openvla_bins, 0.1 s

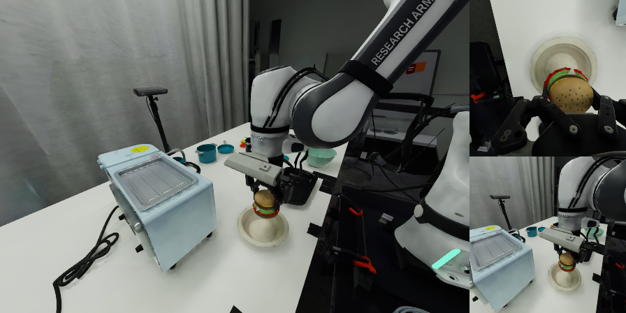R 94 137 466, 5 90 44, -74 -26 63, 69. Camera 451, -3 -89 -46

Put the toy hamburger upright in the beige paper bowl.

128 130 127 128 128 128 82
